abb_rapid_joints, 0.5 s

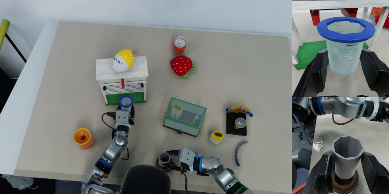R joints -10 -73 24 -36 49 9 43, 176 -55 111, 15 92 -36, 99 -15 1, 39. L joints -18 28 -15 -10 -27 21 30, 394 119 73, 98 -2 -18, -2 -100 0, 44. Camera -34 12 1058, 44 3 -90, 7 -100 1
T_ROB_R: MoveAbsJ [-10.1,-72.6,23.8,-35.6,49.2,9.2,42.7], vmax, fine, tool0;
T_ROB_R: g_MoveTo 39.3;
T_ROB_L: MoveAbsJ [-18.2,27.7,-14.9,-9.9,-27.3,21.0,30.5], vmax, fine, tool0;
T_ROB_L: g_MoveTo 43.5;

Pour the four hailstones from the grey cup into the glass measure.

T_ROB_R: MoveAbsJ [-9.7,-72.4,24.0,-35.1,48.6,8.3,43.1], vmax, fine, tool0;
T_ROB_R: g_MoveTo 29.2;
T_ROB_L: MoveAbsJ [-19.0,27.7,-14.6,-9.0,-27.4,20.5,30.3], vmax, fine, tool0;
T_ROB_L: g_MoveTo 33.0;
